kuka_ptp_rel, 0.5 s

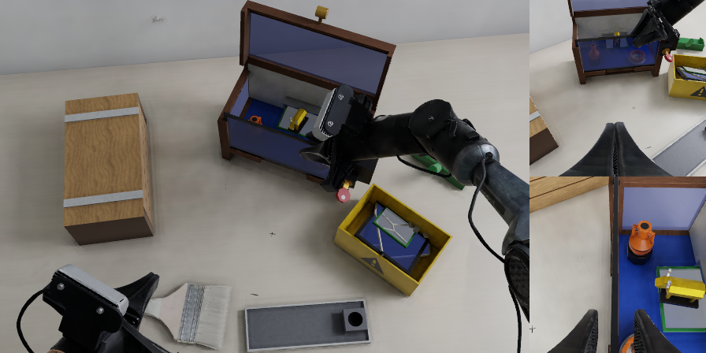R joints 10 115 -78 59 42 -91, 452 -98 135, 36 65 -67, 87 -49 0, 25. L joints -35 45 -35 -1 25 2, 214 141 279, 71 -52 -47, -60 -80 -3, 0. Camera 4 33 950, 44 -6 -89, -13 -99 0

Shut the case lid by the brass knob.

R: PTP_REL {A1 -1.46, A2 -3.95, A3 -0.33, A4 -3.99, A5 3.24, A6 4.48}
R: GRIP(25.9)
L: PTP_REL {A1 -0.29, A2 7.51, A3 -6.40, A4 -2.83, A5 -3.72, A6 2.64}
L: GRIP(15.0)
